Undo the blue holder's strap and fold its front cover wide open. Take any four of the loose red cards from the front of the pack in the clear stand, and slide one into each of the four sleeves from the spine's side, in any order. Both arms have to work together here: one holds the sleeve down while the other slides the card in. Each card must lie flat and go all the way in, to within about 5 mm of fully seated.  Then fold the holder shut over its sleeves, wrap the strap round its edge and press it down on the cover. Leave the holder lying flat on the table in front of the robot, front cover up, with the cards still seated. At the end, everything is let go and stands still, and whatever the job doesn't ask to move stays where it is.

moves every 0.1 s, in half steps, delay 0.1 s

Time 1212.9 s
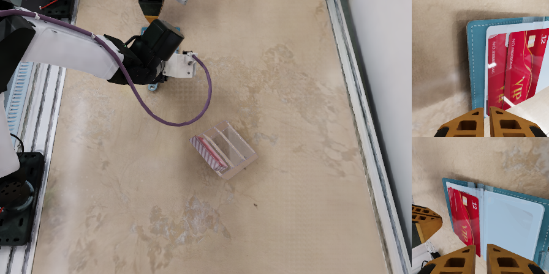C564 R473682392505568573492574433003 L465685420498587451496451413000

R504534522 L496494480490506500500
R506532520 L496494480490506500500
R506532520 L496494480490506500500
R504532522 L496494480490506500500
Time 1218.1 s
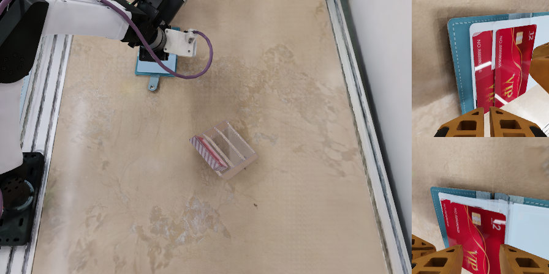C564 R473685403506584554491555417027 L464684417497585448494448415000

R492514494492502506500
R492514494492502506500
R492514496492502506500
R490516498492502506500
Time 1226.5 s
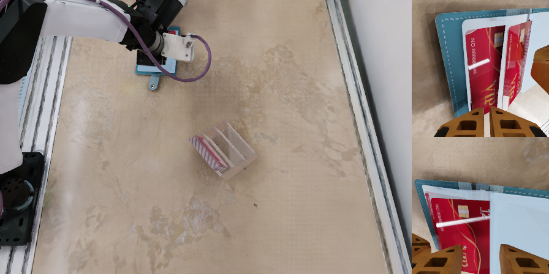C564 R471686401504585552491552415027 L464685415495584446495446416000

L535482467490498492500
L533486469490498494500
L531490471490498494500
L524496480492498496500
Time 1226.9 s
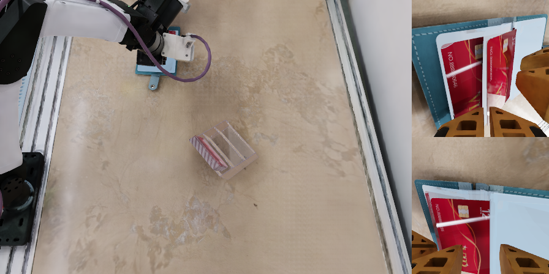C564 R471686401504585552491552415027 L465685411495582443496443418000

L516502488496500496500
L514504490
L514508492
L512508492
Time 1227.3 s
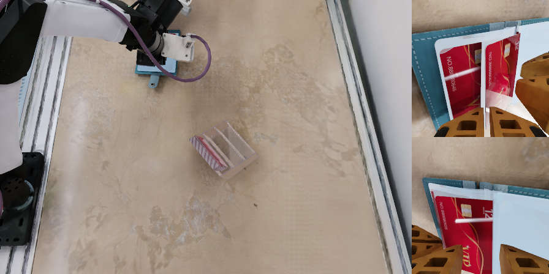C564 R471686400504585552491552415027 L466686410495581442496442419000

L510510494
L508508496
L508510496
L508514496
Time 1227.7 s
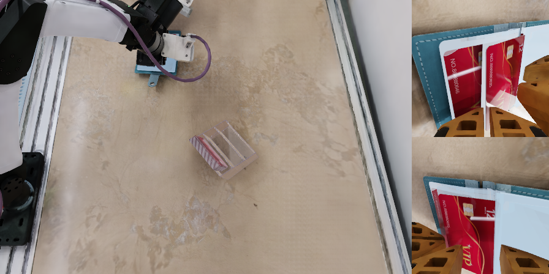C564 R471686400504585552491552415027 L466687410495581442496442419000

L508516498498500494500
L508516498498502494500
L508518498
L508516498
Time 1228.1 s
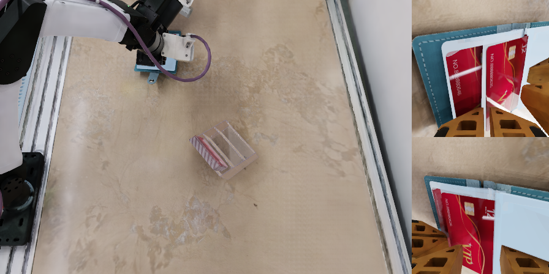C564 R471686400504585552491552415027 L466687410495581442496442419000

L508514498
L510512498
L510508500500500496500
L510508500
L510508500
L510508500
L510508500
L510508500
L510508500
L510508500
L510508500
L506508502
L504506506500502496500
L504506508
L504506510
L504504510
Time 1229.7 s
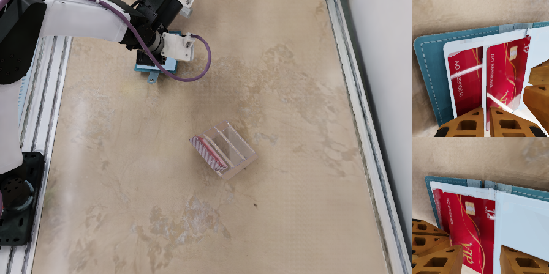C564 R471686400504585552491552415027 L466688410495581442496442419000

L502504510498502498500
L502504512
L502502514
L502502516
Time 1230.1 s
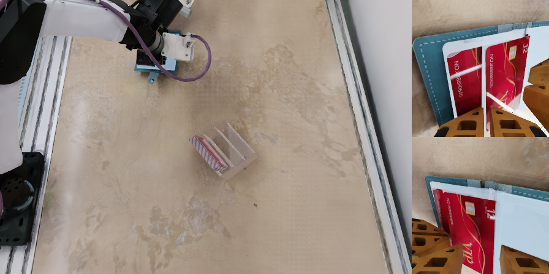C564 R471686400504585552491552415027 L466688410495581441495441419000

L502502518
L502502520
L502502518
L500502516
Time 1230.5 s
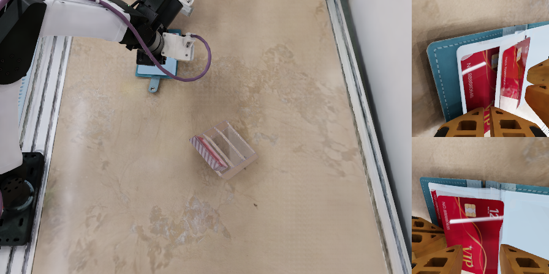C564 R471686400504585552491552415027 L467688412496581441494441420000

L498502514
L500504512502500498500
L502508512
L504508512
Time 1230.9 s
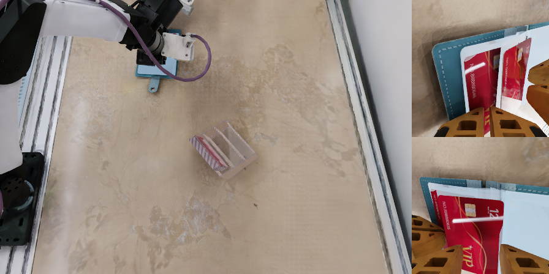C564 R471686400504585552491552415027 L467688412496581441494441420000

L504506512
L504504512
L504504512
L504504512
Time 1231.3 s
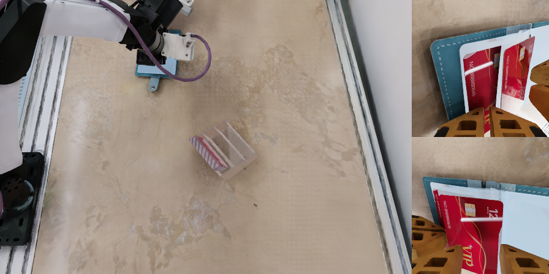C564 R471686400504585552491552415027 L467688412496581441494441420000

L504504512
L504504512
L504504512
L504504510
L502504508
L500502504
L500502504
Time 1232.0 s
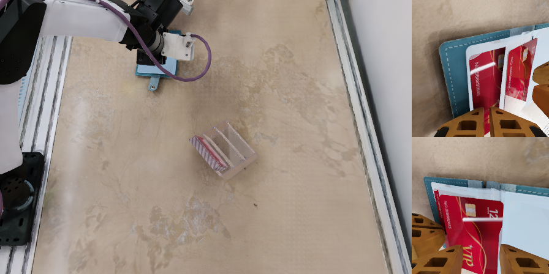C564 R471686401504585552491552415028 L467688413496581441494441420000

L500502504
L500502504
L500502504
L500502504
L500502504
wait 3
R500492500
R500484498
R500480496502498500500 L498496502498500502500
R496478492 L496492502494500502500
R500480476508498500500 L498488502488500504500
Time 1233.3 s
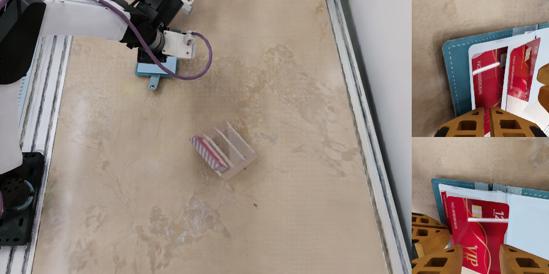C564 R472685401505585553491553416028 L467689414496581441494441419000

R507476462516498498500 L496486500484502504500
R511472440526498498496 L496486490476502504514
R513464436534498497500 L494486484472504503508
R509456458532494495500 L492488480472504503505
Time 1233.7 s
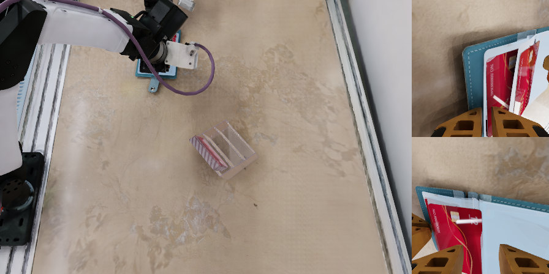C564 R474686394505583556489556418025 L469688416498579438494438422007

R504454474534492493500 L494486478474502502500
R500456482532490493500 L496484478474502502500
R494462478528490495500 L498482478476502500500
R496462478526492494500 L500484480478502500500
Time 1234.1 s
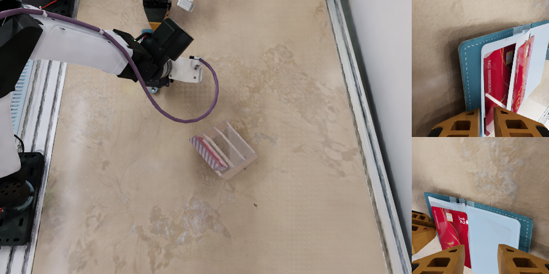C564 R477684388506576565489565425024 L467688415496574433495432426007

R496462482522492494500 L500484480478502500500
R490464490518492494500 L500484482482502502500
R486466498514492494500 L500484480476502502510
R484470500512494496500 L500482476470502501510
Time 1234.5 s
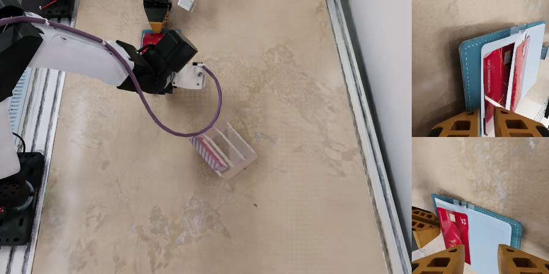C564 R479683385507571570490570430024 L467688414496571429495429430009

R484476498508496498500 L500482476472500501505
R484480496506496500500 L498484476478500504500
R484482496506496502500 L498484474484500502500
R484482496506496502500 L498486476486500502500
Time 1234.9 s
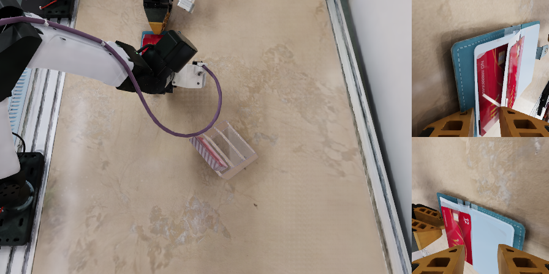C564 R479683385507570571491571430024 L468688413496566425495425434016

R484480496506496500500 L498488478488500504500
R484480496506496500500 L498486480488500504500
R484482496506496502500 L498484482488500502500
R484482496506498500500 L500482484490500502500
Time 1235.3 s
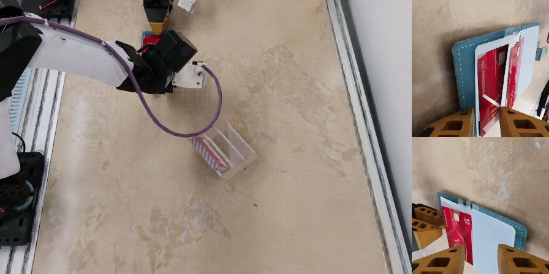C564 R479683385507570571491571430024 L468688413496566425495424435016

R484480496506498500500 L500482484490500502500
R484482496 L500482484490500502500
R484482496506496502500 L500482484490502502500
R484482496506496502500 L500482484490502502500
R484482496 L500482482490502502500
R484482496 L500482482490502502500
R484482496 L500482484490500502500
R484482494 L500482484490500502500
R490486496 L500482484490500502500
R494494496 L500482482490502502500
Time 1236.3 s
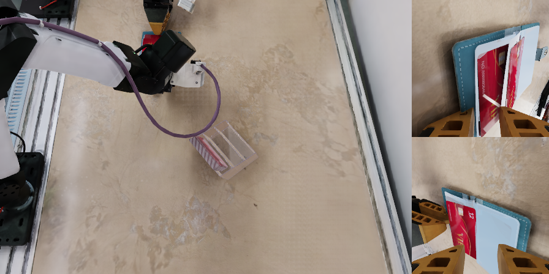C564 R478681385506569573492573432024 L468688413496566425495424435016

R494502496 L500482482490502502500
R494502496 L500484484490500502500
R494504496 L500484486490500502500
R494504496 L502484486492500502500
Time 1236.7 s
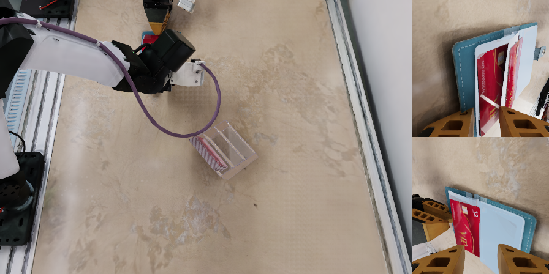C564 R478680385506568573492573432024 L468688413496565424496424435016

R494502496 L500486486492502500500
R494504496 L502486486492502500500
R494504496 L502486486492500500500
R494504496 L502486486492502500500
R494504496 L500486486492502500500
R494504496 L500486486492502500500
R496502496 L502486486492502500500
L502486486492502500500
L500486486492502500500
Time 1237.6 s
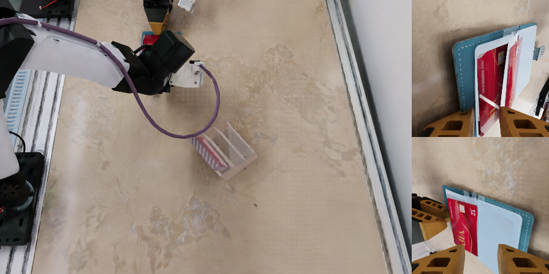C564 R477680385505568573492573432024 L468688413496565424496424435016

L502486486492502500500
L502486486492502500500
L500486486492502500500
L502486486492502500500
L502486486492502500500
L502486486492502500500
L502486486492502500500
L500486486492502500500
L502486488492502500500
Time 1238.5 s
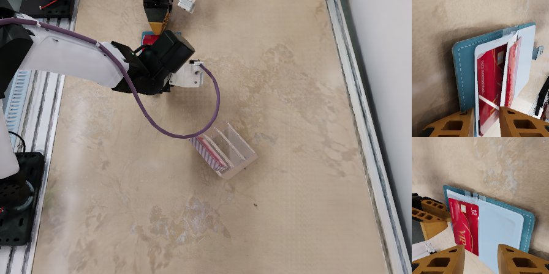C564 R477680385505568573492573432024 L468687412496564423496423436016

L502488490
L502490490
L502492492
L502492492
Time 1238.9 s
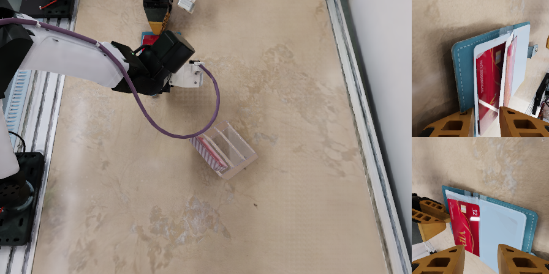C564 R477680385505568573492573432024 L468687412496563422496422437016

L502492492
L502492492
L502492492
L502492492
L502494494
L504494496
L504496498
L504496498
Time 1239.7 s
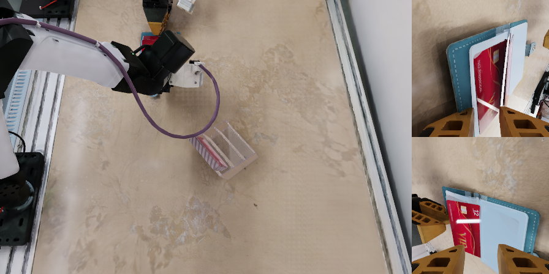C564 R477680385505568573492573432024 L467686411495562422496421438016

L504496500
L506496500
L506496500
L504496500
L504498500
L504498500
L504498500
L504498500
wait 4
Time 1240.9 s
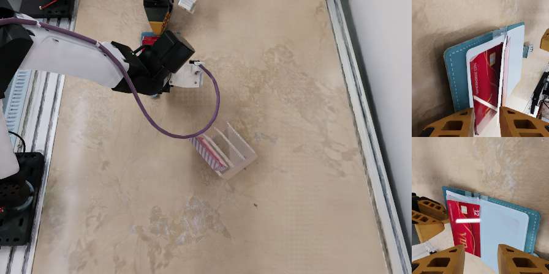C564 R477680385505568573492573432024 L468686411496562421495421439016

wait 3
L498494498502498502500
L498488496
L498484496
L498482496
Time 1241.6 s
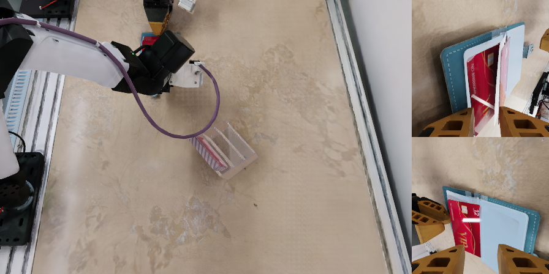C564 R477680385505568573492573432024 L468686410495562421496421439016

L500486494502498498505
L502488492502498496505
L502490488502498494500
L506490486504498492500
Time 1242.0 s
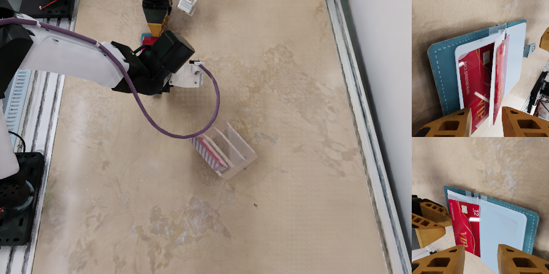C564 R477680385505568573492573432024 L467686409493562422498421438021

L506490486502498490500
L506492488502498490500
L506494492502498490500
L506498494504498492500
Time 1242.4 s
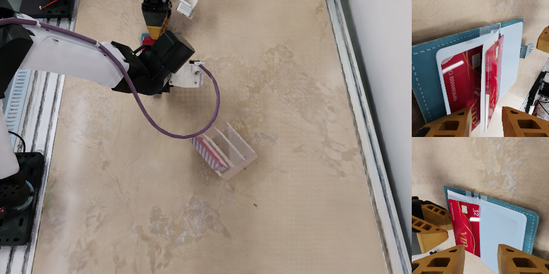C564 R477680385505568573492573432024 L467685406493562422498421438021

L504498494504498492500
L504500494504496492500
L504500498504496492500
L502502502504496492500
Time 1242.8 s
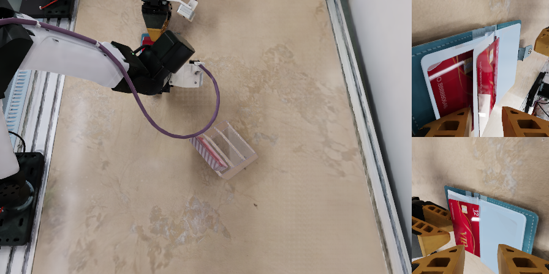C564 R477680385505568573492573432024 L467685404493561421498421439021

L500500504502498492500
L500498504502500492500
L500496504502500492500
L500496504502500492500
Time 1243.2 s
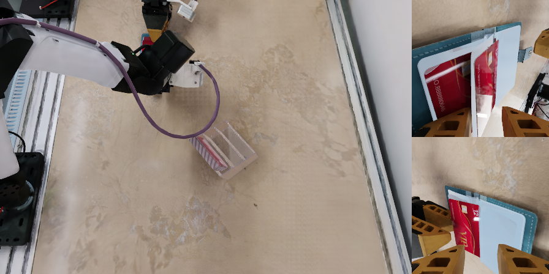C564 R477680385505568573492573432024 L467685404493561421499421439021

L500496504502500492500
L500496504502500492500
L500496504502500492500
L500498504502500492500
L500498504502500494500
L502502504
L502504504
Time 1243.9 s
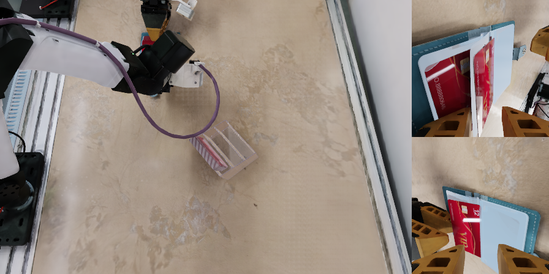C564 R477680385505568573492573432024 L467684404494561421497421439021

L502504504
L502504504
L502504504
L502504504
L502504504
L502502504
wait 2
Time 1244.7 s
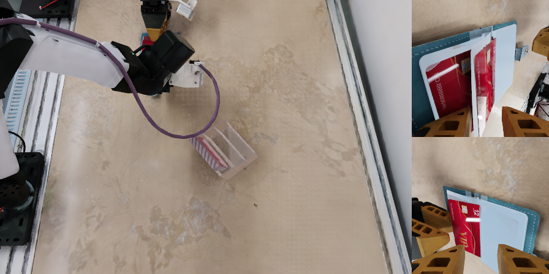C564 R477680385505568573492573432024 L467685404494562422497421438021

hold
L500502502496500498500
L500502500492500498500
L498500498490500500494
L500496496488500500494
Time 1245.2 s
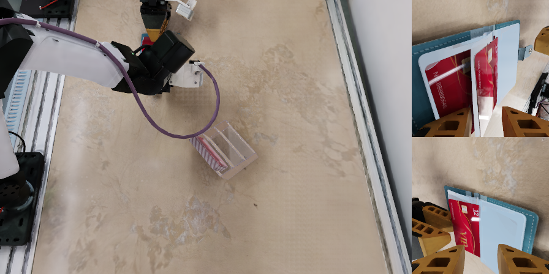C564 R477680385505568573492573432024 L467685404495562422495421438020

L500494496486500502492
L500494496484500504495
L500494496484500504500
L500496496484500506500
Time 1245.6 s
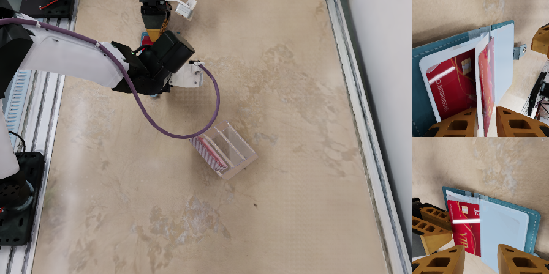C564 R477680385505568573492573432024 L467685404496560420494420440011

L498498496484500506500
L498498498482500508500
L496502498484498508500
L496504498488498508500
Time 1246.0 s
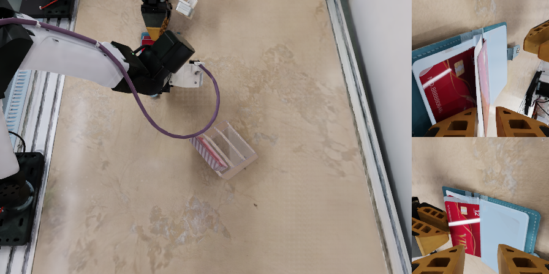C564 R477680385505568573492573432024 L467684404496557418492418443011

L494506498490500510500
L498504498490500510500
L498504498492498510500
L498502498494498510500
